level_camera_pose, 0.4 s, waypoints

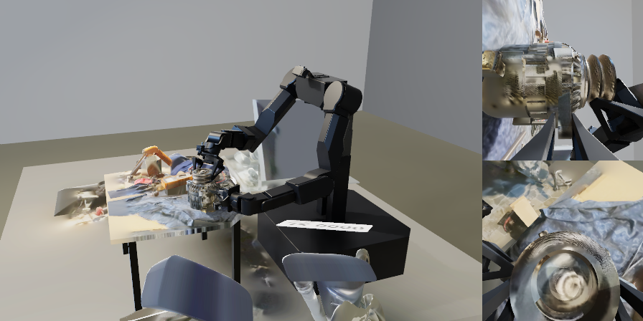R -156 671 1654, -32 78 -53, -85 1 52, 87. L -92 720 1599, -72 -1 70, 1 -100 -1, 17. Camera 827, 0 34 94, 100 0 0
R461668663468578447415501552087 L477680650428499570501400499017

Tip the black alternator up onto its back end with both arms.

R461668663468578447415501552100 L477680649428499569500400499040
